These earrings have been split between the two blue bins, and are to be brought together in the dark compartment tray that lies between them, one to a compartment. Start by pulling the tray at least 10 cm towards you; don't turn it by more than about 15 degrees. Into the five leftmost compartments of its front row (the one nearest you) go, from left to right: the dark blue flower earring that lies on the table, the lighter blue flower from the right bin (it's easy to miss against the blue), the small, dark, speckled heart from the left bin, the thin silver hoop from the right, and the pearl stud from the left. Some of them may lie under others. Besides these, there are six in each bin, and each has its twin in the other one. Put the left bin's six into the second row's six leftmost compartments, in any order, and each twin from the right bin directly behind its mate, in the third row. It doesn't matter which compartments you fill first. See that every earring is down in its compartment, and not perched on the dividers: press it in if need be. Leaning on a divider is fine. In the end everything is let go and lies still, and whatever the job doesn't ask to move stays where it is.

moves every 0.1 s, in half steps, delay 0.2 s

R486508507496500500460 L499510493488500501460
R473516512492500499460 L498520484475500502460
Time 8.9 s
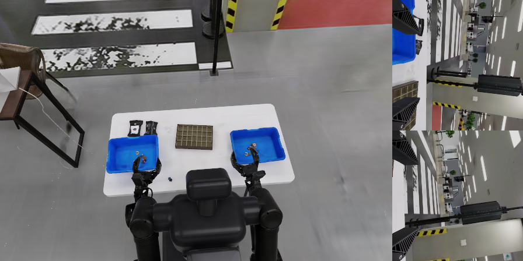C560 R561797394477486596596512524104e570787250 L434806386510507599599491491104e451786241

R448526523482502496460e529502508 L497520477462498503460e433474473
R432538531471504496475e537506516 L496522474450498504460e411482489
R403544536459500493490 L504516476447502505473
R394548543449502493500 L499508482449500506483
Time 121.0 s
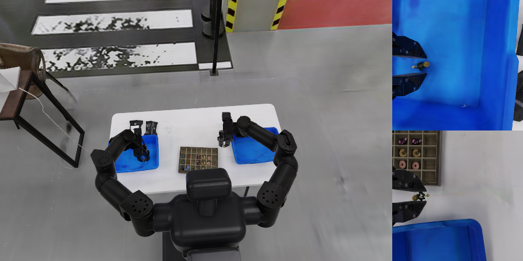C560 R540837411501600505600499502017e596748357 L416859398501600500598499517027e401749337

R379528473500464500490 L502504501
R380526475500468500490
R392526477500476500490
R400524480500482500490
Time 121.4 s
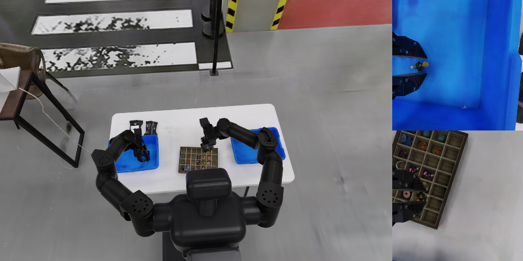C560 R514842406499600505596500529017e578752362 L416860398501600500598499517027e402750338

R434532486500490500490
R459540489e448524490
R488538497e472522490
R490524493
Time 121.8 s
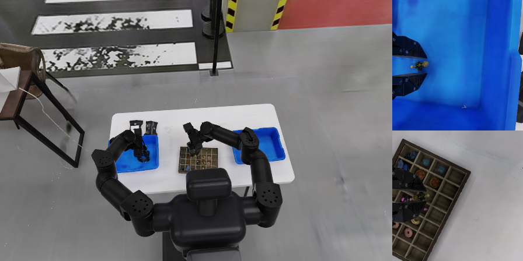C560 R497848403498600506592500540017e561753363 L416860398501600500599499517027e402750338

R498514499
R499512497
R497508497
hold
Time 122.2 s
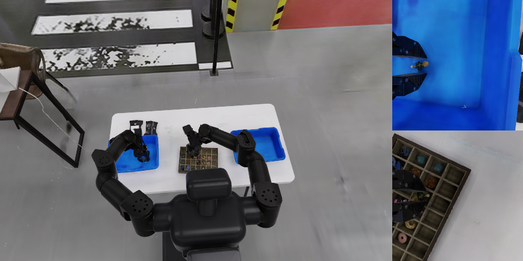C560 R496853402498600505592500539017e558756362 L416860398501600500599499517027e402750338

hold
hold
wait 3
R500500500500500500534 L500500500499500502483
R500500500500500500534 L500500500499500502483
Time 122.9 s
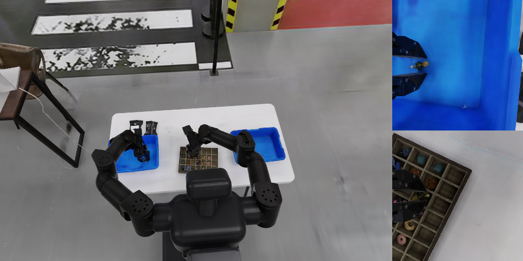C560 R496853402498600505592500540017e557756362 L416860398501600500599499517027e402750338

R500500500500500500527 L500500500500500500487
R500500500500500500510 L496500498500500500493
L496500498500500500493
L498500499499500502493
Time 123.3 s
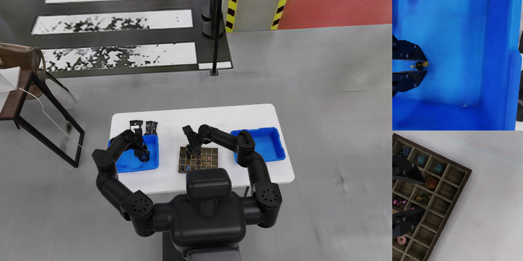C560 R496853402498600505592500540049e557756362 L417860398501600500598499517018e402750338

hold
hold
hold
hold
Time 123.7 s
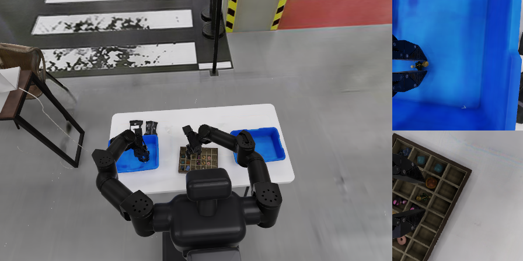C560 R496853402498600505592500540050e558756362 L416860398500600500598500517018e402750338

R500482500
R500462500
R523436502 L500492500
R548420499 L500482500
R586434494500500500500 L504464502
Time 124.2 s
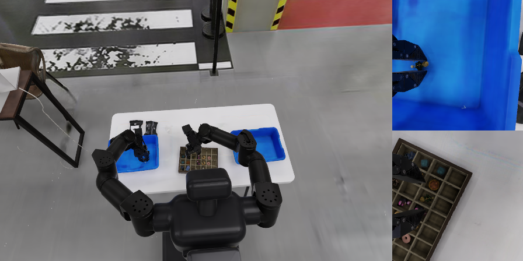C560 R496848401498600505592500540050e561755362 L416860398500600500598500517018e402750338

R611454486 L507450503
R630468483498500499500 L517442505
R625470479 L524438506
R624470481496500498500 L531440505
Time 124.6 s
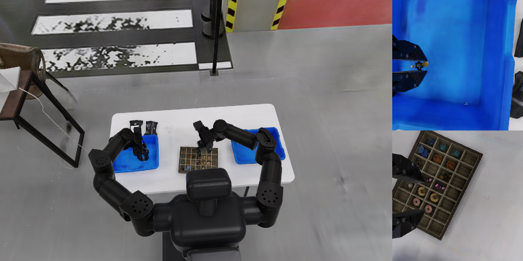C560 R515837399498600504592500539050e582752361 L416853397499600499598501518018e399747336

R627470480 L533442506
R625470483499498497500 L531452505
R623470484 L526460505
R601472488498500499500 L518470504
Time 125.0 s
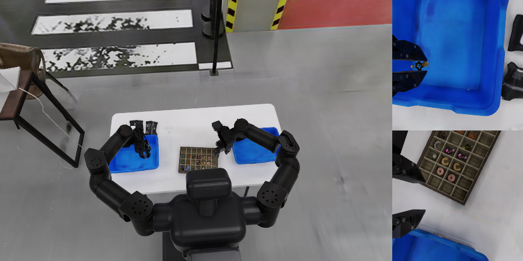C560 R542832394499600501592500539050e602747354 L421842397499600499598501518018e397743335

R589476491 L513478506
R560482494 L507488505e496504494
R543488497 L503492503e496506494
R517492496
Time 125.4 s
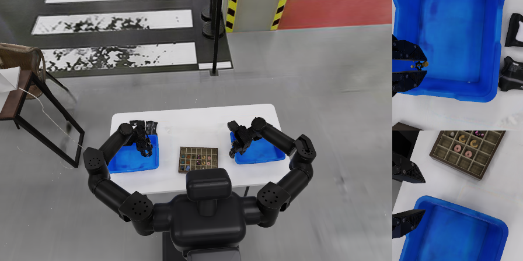C560 R562827391500600500592500540050e614742346 L424837398500600499598501517018e396742335

R506496501
hold
hold
hold
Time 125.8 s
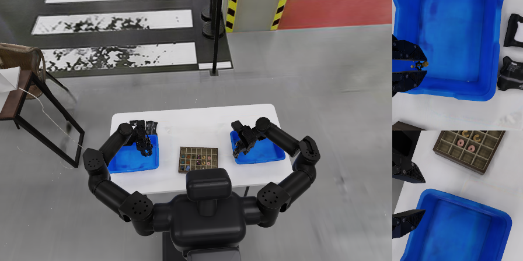C560 R565826391500600500592500540050e617741344 L425837398500600500598500517017e396742334

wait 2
L518496499
L537490496501498498490
L570490494501494498490
L593492493500492500504
L620500490501492498500
L631506490501490498490
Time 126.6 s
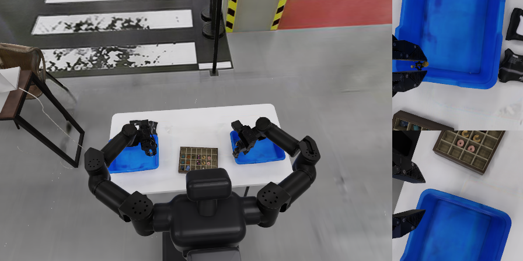C560 R565826391500600500592500540050e617741344 L434835397500600500598500521017e397743335

L635518485498490499490
L633524486500488500504
L629532485501488498500
L629538485499488497490
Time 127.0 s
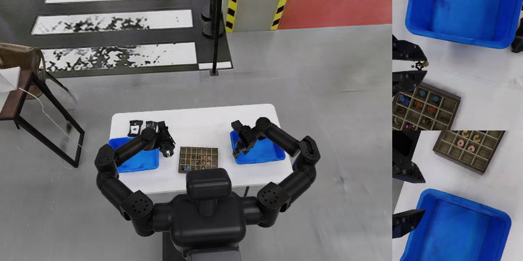C560 R565826391500600500592500540050e617741344 L460837396500600500595500530017e404749340

L619538487498490499490
L610536489499492502504
L573542493
L546548494500498500490
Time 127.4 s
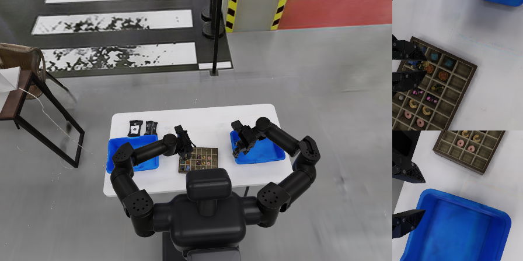C560 R565826391500600500592500540050e617741344 L487843393501600500593499537017e418757346

L513542499
L505528498500498500504e512494507
L497518501e507486510
L496512505501500503490
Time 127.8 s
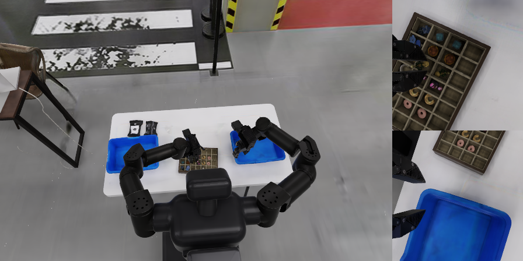C560 R565826391500600500592500540050e617741344 L495851392501600500592499539017e427761348

L496508505
L498502504500500500504
hold
L498500504500500500490
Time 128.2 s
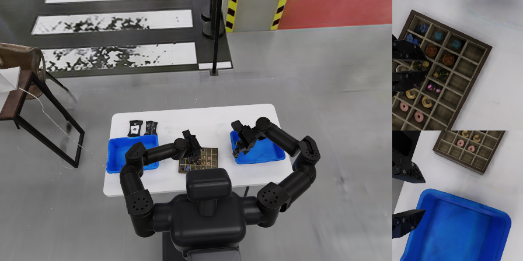C560 R565826391500600500592500540050e617741344 L495853392500600500592500539017e428760349

hold
L500500504502500501504
hold
L500500500500500500490
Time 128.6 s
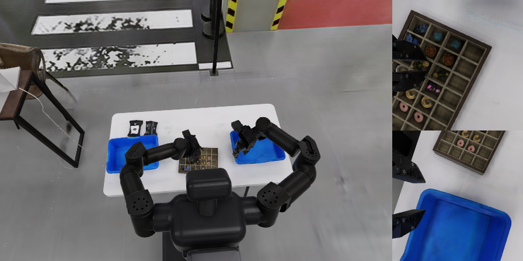C560 R565826391500600500592500540050e617741344 L495853392500600500592500539017e428760349

hold
L500500500500500500504
L500500500500500500534
L500500500500500500534
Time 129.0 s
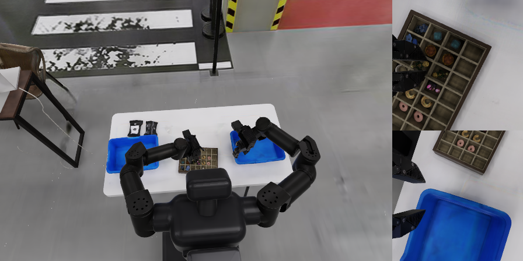C560 R565826391500600500592500540050e617741344 L495853392500600500592500539017e428760349

L500500500500500500526
L500500500500500500509
hold
hold
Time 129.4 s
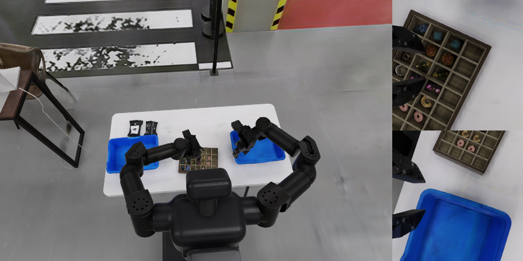C560 R565826391500600500592500540050e617741344 L495853392500600500592500539048e428760349

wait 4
L500486500
L500472500
L506446492500508500500
L510428483500516500500
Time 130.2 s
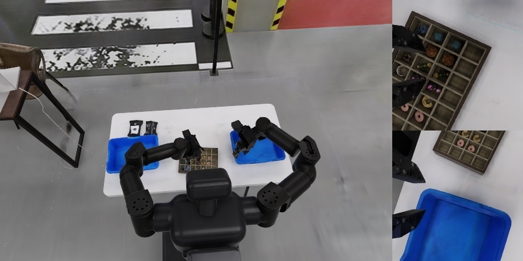C560 R565826391500600500592500540050e617741344 L495852392500600500592500539049e427759349

L521426461501528498500
L528432440501536498500e484454512
L530450437500532500500e492458514
L523462447502526501500
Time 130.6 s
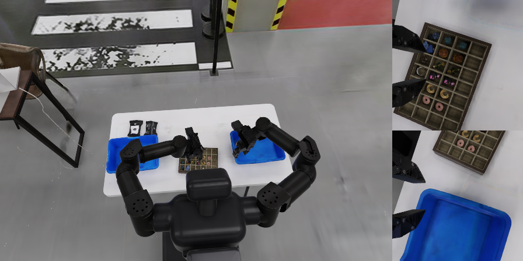C560 R565826391500600500592500540050e617741344 L498839386500600500597500525049e424754350

L514478458500516500500
L510486472500508500500
L504494486e501480507
L502498495e503480508
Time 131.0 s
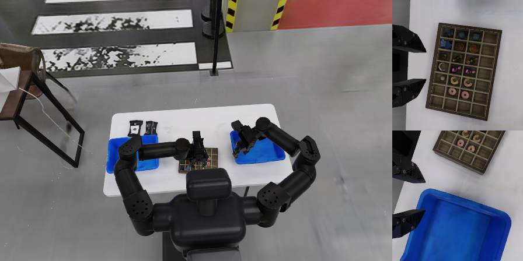C560 R565826391500600500592500540050e617741344 L502832376501600500600499510049e423748352

hold
hold
hold
hold
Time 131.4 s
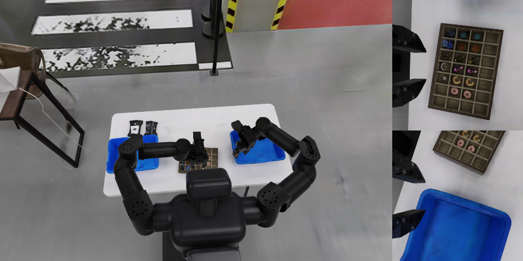C560 R565826391500600500592500540050e617741344 L502831375500600500600500509049e423746353

hold
hold
hold
hold
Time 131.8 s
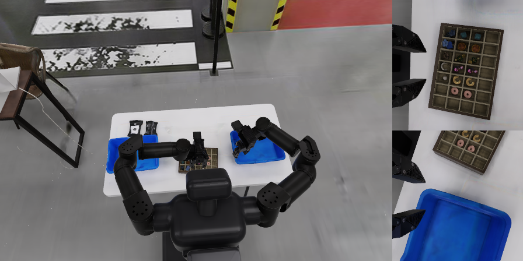C560 R565826391500600500592500540050e617741344 L502831375500600500600500509049e423746353

hold
hold
hold
hold
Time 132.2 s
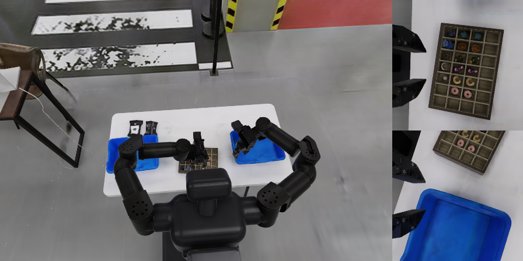C560 R565826391500600500592500540050e617741344 L502831375500600500600500509049e423746353

hold
hold
hold
hold
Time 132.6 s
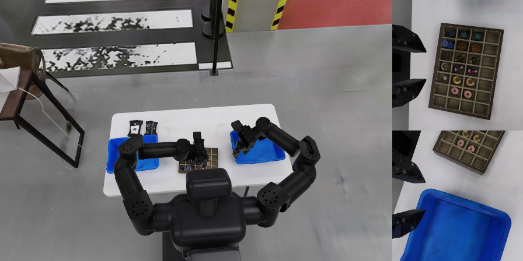C560 R565826391500600500592500540050e617741344 L502831375500600500600500509049e423746353

done
